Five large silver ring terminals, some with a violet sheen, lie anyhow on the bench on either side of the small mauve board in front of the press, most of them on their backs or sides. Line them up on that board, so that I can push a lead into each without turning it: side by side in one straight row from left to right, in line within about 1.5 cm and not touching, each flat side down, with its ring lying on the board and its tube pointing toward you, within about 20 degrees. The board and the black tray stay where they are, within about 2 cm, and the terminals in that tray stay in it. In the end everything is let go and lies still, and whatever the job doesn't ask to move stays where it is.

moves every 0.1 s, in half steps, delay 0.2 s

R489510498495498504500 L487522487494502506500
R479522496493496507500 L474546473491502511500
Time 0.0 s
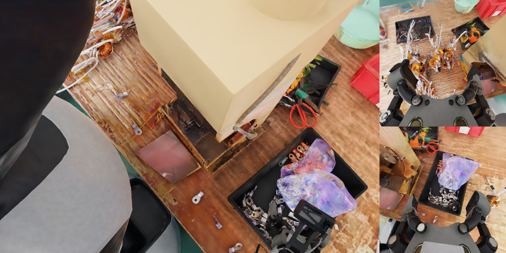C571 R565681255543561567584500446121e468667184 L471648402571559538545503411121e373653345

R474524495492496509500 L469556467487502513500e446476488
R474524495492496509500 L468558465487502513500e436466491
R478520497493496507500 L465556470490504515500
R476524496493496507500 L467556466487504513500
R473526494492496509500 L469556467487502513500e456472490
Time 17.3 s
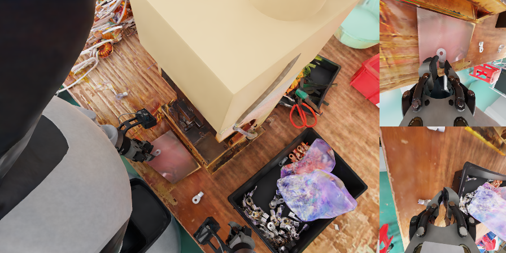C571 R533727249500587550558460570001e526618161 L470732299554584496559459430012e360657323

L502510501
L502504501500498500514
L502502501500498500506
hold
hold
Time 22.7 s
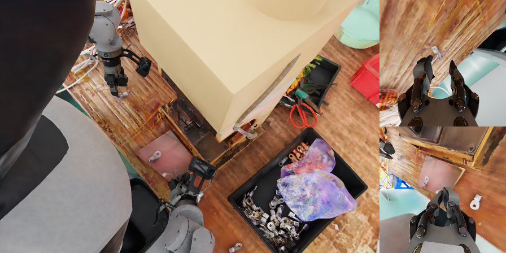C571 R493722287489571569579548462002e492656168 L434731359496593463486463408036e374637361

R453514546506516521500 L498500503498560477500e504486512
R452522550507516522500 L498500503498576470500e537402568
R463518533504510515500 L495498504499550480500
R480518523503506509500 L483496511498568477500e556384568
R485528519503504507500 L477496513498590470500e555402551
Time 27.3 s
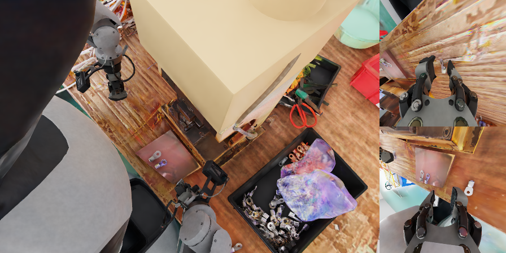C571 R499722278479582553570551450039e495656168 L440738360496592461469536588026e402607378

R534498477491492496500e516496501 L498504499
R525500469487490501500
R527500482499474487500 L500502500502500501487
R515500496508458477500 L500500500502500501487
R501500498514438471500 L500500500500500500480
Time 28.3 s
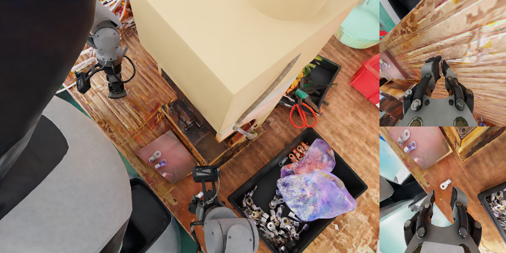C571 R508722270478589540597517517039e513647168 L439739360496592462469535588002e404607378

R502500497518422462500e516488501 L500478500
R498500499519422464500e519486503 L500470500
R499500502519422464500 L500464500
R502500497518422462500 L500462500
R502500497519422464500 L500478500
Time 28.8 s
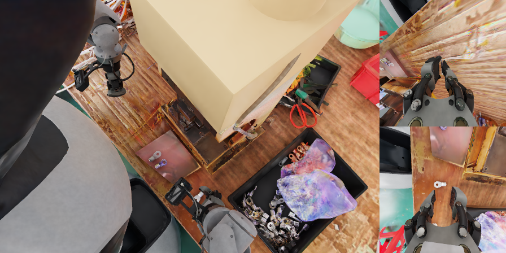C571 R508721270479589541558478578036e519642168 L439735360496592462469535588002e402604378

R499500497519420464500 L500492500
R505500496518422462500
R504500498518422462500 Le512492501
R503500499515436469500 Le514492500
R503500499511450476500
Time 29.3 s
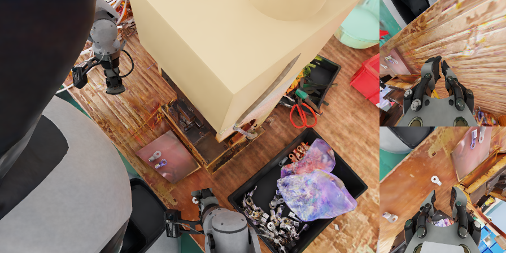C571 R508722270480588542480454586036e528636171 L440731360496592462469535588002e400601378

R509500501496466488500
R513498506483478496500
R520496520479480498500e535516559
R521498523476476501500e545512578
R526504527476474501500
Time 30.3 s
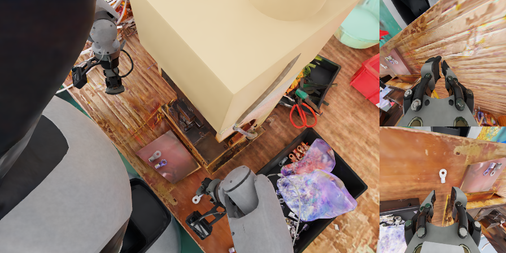C571 R513725272471595507431473568036e540638194 L439731360496592462469535588002e401600378

R503512502496496499500
R501510506496496499500
R498510503
R498512503497496501500e514484526
R499510502e517478528
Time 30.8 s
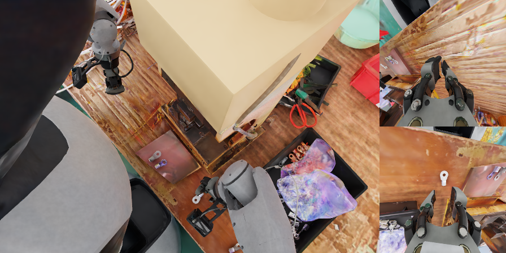C571 R512728273469595503429475566036e543637200 L439731360496592462469535588002e401600378

R507502504
R505500503
hold
hold
hold
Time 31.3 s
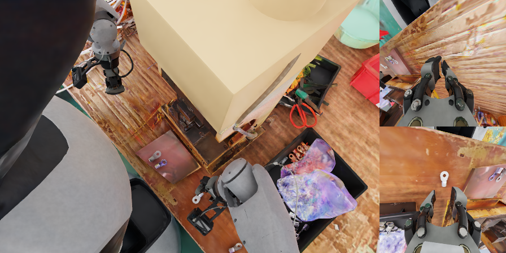C571 R512730273469595501428476565036e545635204 L439731360496592462469535588002e401600378

R496508502
R492518502
R487524498499500502492
R487526498499500502492e506494523
R488522499499500502489e509488525
R498516499499498497492
R500512500
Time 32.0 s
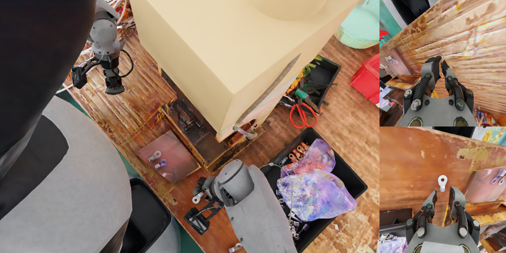C571 R510735274468595501429475566028e545635207 L439731360496592462469535588002e401600378

R497508498
R497506498e506488516
R497504498e508486517
R504502501498498499490
R502502501500498500490
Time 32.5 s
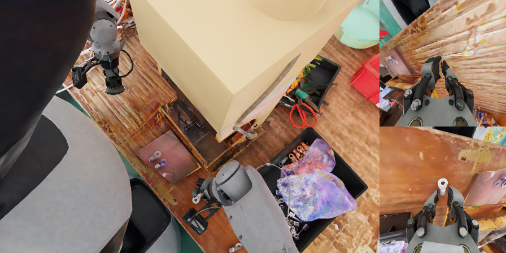C571 R509737274469595501428476565022e546634209 L439731360496592462469535588002e401600378

R499502502500500500482
R500502500500500500486
R500500500500500500488
R501500498500500500488e506490509
R501496498500500500488e506486509
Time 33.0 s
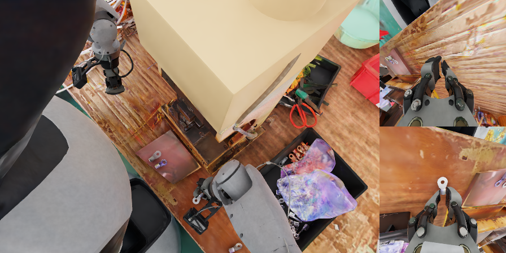C571 R509737274469595501428476565013e547633211 L439731360496592462469535588002e401600378

R501490498
R499478502
R500468500
R502462501
R502460501
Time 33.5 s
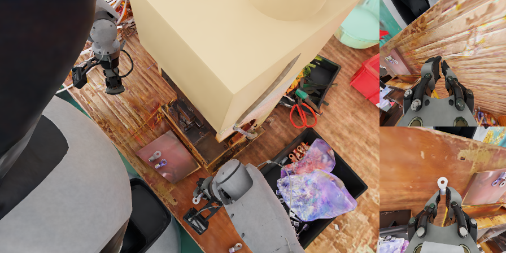C571 R509735274469595501428476565013e548631211 L439731360496592462469535588002e401600378

R502476501
R502492501
hold
hold
R501492498497510501507 L500500500501476510507
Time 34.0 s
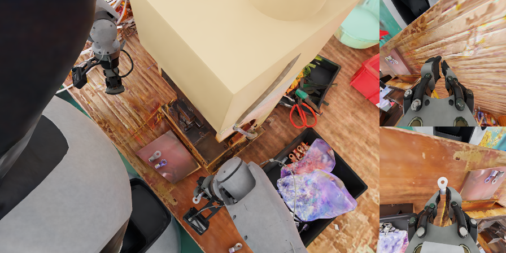C571 R509729274469595501428476565013e548628209 L439731360496592462469535588002e401600378

R499488497494520501500 L500500500502454518500
R498488496495528504500 L502500501504432527500
R494492491493534507500 L500500500504414534500
R496494488491536506500 L501500498503410535500
R497496491489536505500 L502500501504412534500
R494496491491536506500e494502479 L503500502504412534500
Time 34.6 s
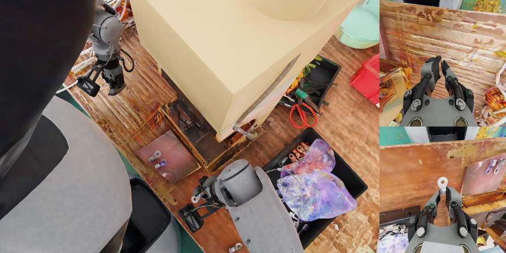C571 R509727273467594503442478579013e548629205 L437731361496593463425521562002e399602378

R494496491491536506500e496500481 L502500501504410534500
R499498487488534507500 L502500501504410534500e466528494
R497498491488534507500 L500500500503410535500
R497498491488536507500 L501500498504410534500
R495498489490536508500 L500500500505408537500
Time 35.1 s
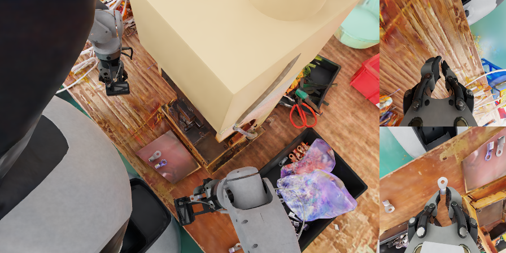C571 R508725271463593506476484596013e546630199 L434730360496593463404486475002e393607377

R498500489488534507500 L497500501502402540500
R496500488487534508500 L496500499503398543500
R497498491487534508500 L493500500505398544500
R497500491487534508500e504486491 L494498498503402543500
R497500491487534508500e506480494 L497498498501426532500
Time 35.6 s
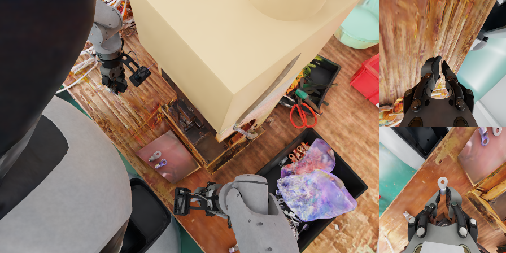C571 R508725269459591508509495599013e544631194 L434730358497593464462465414002e391608377

R503500488487532506500 L499500502502444523500e482514495
R502500489488534507500 L505490482501462506500e459508492
R498502489486534510500 L512480460501478488500
R498502489486532510500 L521480442498482482500
R498504492487530508500 L529484438497478479500
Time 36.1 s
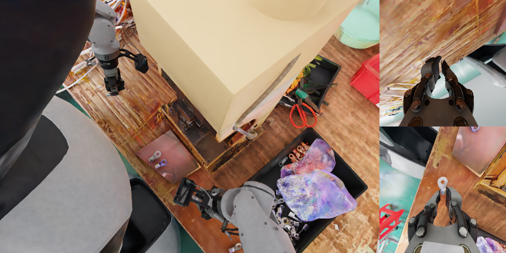C571 R507724267455589512540508591013e544629191 L435728353499593464521465409002e387609376

R500504493491520506500e504488501 L519488453497484486500
R501504491491520506500e504488501 L519490453497486486500
R503502492488526507500 L533492447496480481500
R501502491489520505500 L520494451496486485500
R499504490489518505500 L519496453494486487500
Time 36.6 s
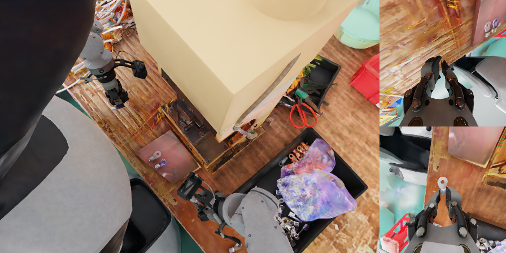C571 R506725266452586515559520578013e544627190 L443725340520591464530460413002e379609374

R498504492487524508500 L531496446493480481500
R498506492488520507500 L522498452494484487500e487520491
R499506490489520505500 L522500452493486488500e493524493
R498506489487524508500 L537500448493482481500
R496506488490520508500 L529502449493486486500
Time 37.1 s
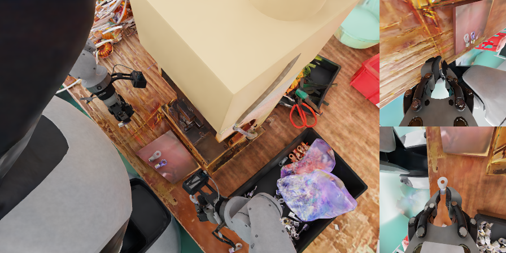C571 R506725265450585516571530563013e544627189 L450724327538586464536451420002e376612373

R498508489490520508500 L530508451492488487500
R497508491487522508500 L543512449491486484500
R499508490487520508500 L540512450490486486500
R498508489486524510500 L541520456491488489500
R497512486483530511500 L546530459491488489500
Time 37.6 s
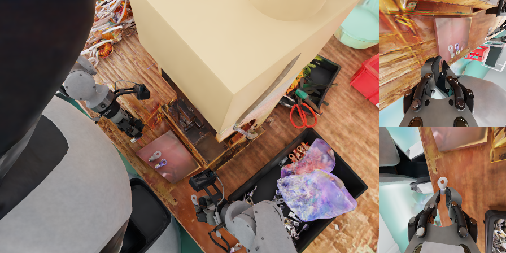C571 R506726263447583519579541545013e543627187 L461725314554576465539441429002e380621372

R496516485482530512500 L534534470494492491500e521552483
R496518485481530514500 L519534486e511540483
R496522488482528512500 L508526498
R495524489483524511500 L504516501
R494528491490516508500 L502512501
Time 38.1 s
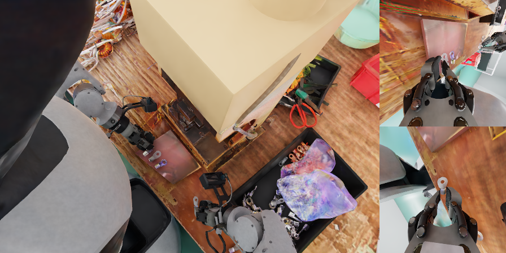C571 R506729261444580522583554516013e542628186 L469732307562571466539435435002e386631369

R496532492494510506500e492524504 L503508502
R494528494495504504500e492522504 L503504502
R494518498 L502502504
R496512499 L501502503500500500514
R497508501 L499502504500500500506
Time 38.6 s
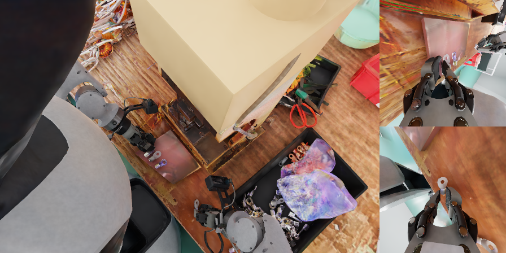C571 R505735260442578523581559504013e541631187 L469734306562571465539434435002e387633368

R497506501 L498500506
R497504501 L495500511
R498502499499500502514 L490500515
R498500499 L489500517
R501500498500500500496 L487502516
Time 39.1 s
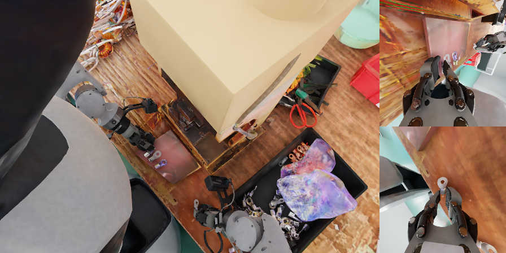C571 R505737260442578523581559504015e541632188 L469734307562571465539434436005e387633369

R507500500500500500494 L487502516
R510498499500500500494 L486496517
R512498501 L486488517
R512494501500502500504 L491478511
R510494499 L493472507
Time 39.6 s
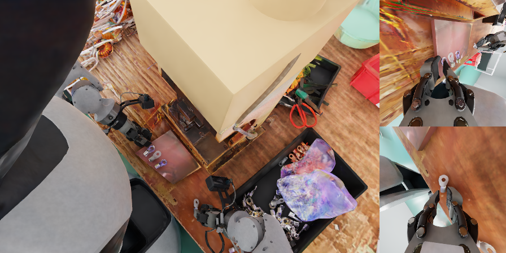C571 R506737260442578522581559504016e541632188 L466734310562571465539434436005e384631369

R511490498500500500507 L487466513502500501516
R512486496 L479462517502500504516
R517482497500500500505 L466466533508498513527
R518480495 L459474544513498520519
R513478499500500493500 L462484547513498520527
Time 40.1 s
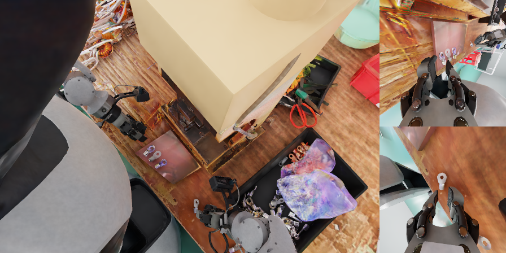C571 R508735259442578523581559504023e541631187 L463727313561572466540435435019e379624370

R507476500500502486500 L468492544513500520518e473478494
R498478503503500478500 L475494534512500518527
R492482504504500472500 L485490526509498511519
R486484507507500468500 L492494512504500505511
R481488504505500467500 L500496507
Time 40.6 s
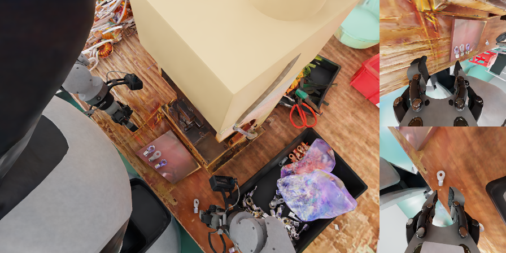C571 R511730259454586523588547503025e541627183 L453724324545586476552453428064e372616370

R476492501502500468505 L501498503
R474492502502500468505
R474494502502498468506
R471496505502498468500
R470500506502498468500e493540517
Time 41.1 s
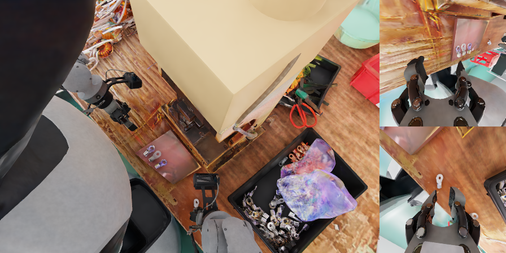C571 R510728261486595527599514503030e539627180 L452723325543587477553455428070e371615370

R467500507501498469500e492548526
R468502505502498472500
R470504506501498477500
R474506502499498483500
R481508504499498487500
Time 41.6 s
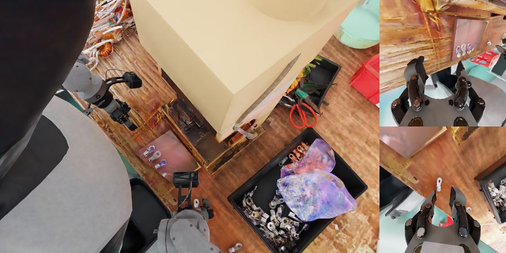C571 R507727263517594530598481503033e538636186 L452723325544587477553455428070e371615370

R488512504499498487500e483536515
R488512504499498487500e477538509
R487514498498502489500
R490508501
R491506499
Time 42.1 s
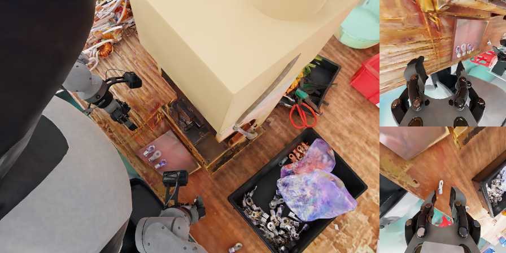C571 R505729265531590530594467503033e536644192 L452723325544587477553455428070e371615370

R497504498
R498502496
R498502496
R498502496
R498502496
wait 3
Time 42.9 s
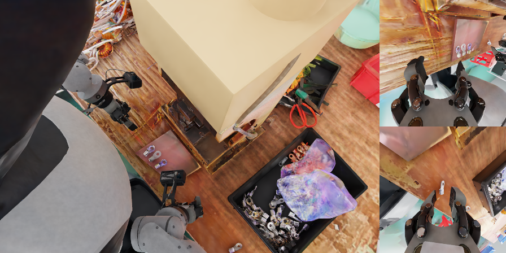C571 R503729265532590530594465503033e535646194 L452723325544587477553455428070e371615370

hold
R502510504500496500500
R504518508500492500500
R509522511500494500500
R508522513500496500500e484512487
R508518513500496500492e481514485
R506516506500500500492
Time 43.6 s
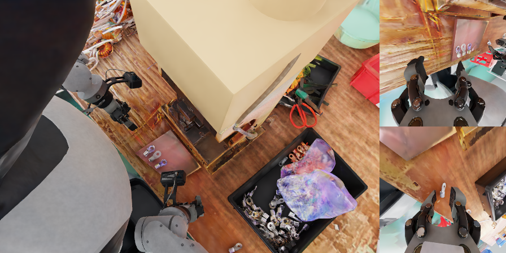C571 R504733266530590531594466508033e535646194 L452723325544587477553455428070e371615370

R507510504500500500495
R503506507
R503502507
R502502504e488508489
R502500504503500499486e486508486
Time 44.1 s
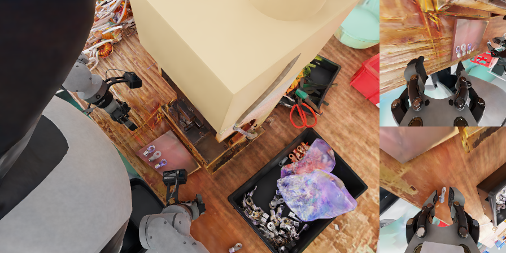C571 R505736267530590531594466509026e533648192 L452723325544587477553455428070e371615370

R501500498500502500486
R503500499500502500480
R502500504501500498486
R501498503
hold
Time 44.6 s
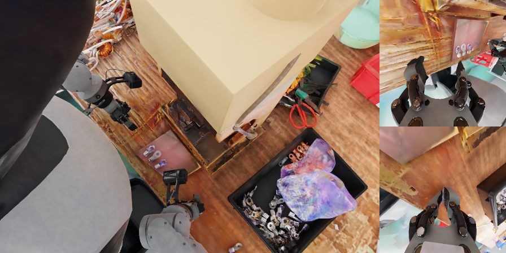C571 R505736268530590531594466508003e531649190 L452723325544587477552455428070e371615370

R499494502e491504489
R500490500e490502486
R499480497
R501470498
R502464501
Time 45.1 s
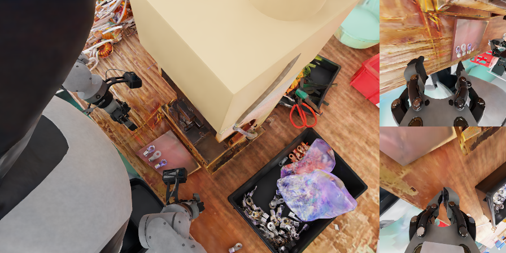C571 R505735268530590531594466509001e530649189 L452723325544587477552455428070e371615370

R505462503
R506476502
R505490503e495500489
R504498501e494502491
hold
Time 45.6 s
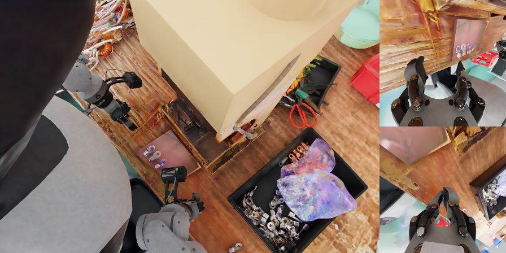C571 R505728268530590531594466509001e531647188 L452723325544587477552455428070e371615370

hold
hold
R496492507506506506507
R490484515511512512500
R486482522517516518500
R483486525519520522500
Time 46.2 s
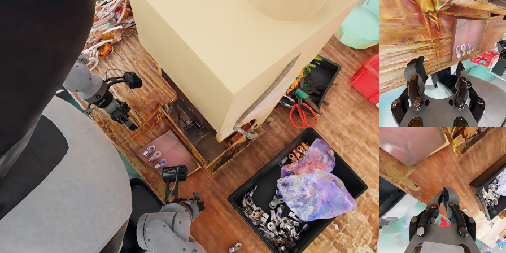C571 R504727269528590533595469505002e530647186 L452723325544587477552455428070e371615370

R485488523518520524500
R483490525519520525500e474506471
R483492525518522524500e469510470
R478496522516522527500
R480496527516520527500
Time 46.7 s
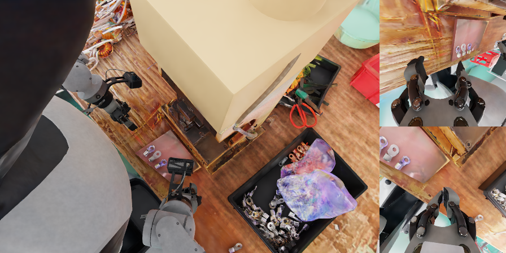C571 R500723276516588545598491484002e527647181 L452723325544587477552455428070e371615370

R482496527516520527500
R481498526516520527500
R481500526516518527500e464514481
R481502526514518529500e463516483
R479504524513520530500
